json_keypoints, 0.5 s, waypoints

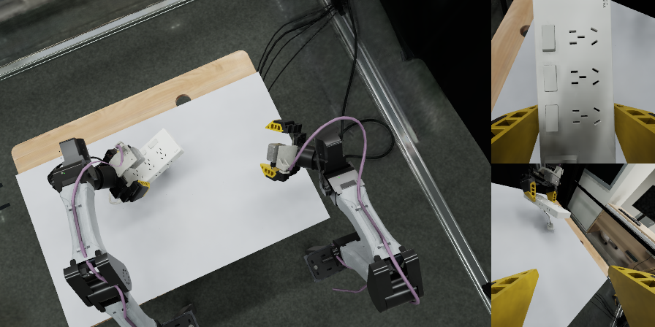R 339 -192 199, 65 66 -39, 76 -49 43, 94. L 439 152 114, 0 -60 -80, -96 -24 18, 86. Camera 125 -34 1295, 18 -8 -98, -42 -91 0
{"right": {"points": [261.1, -270.6, 245.5, 295.3, -164.0, 174.0, 381.7, -219.7, 223.1]}, "left": {"points": [439.3, 224.4, 209.5, 388.1, 139.8, 123.2, 489.7, 164.8, 104.0]}}

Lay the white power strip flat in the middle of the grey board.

{"right": {"points": [261.2, -270.8, 243.3, 294.9, -163.9, 171.7, 381.9, -219.6, 220.9]}, "left": {"points": [367.4, 196.4, 171.0, 332.4, 146.2, 62.6, 398.4, 146.4, 61.4]}}
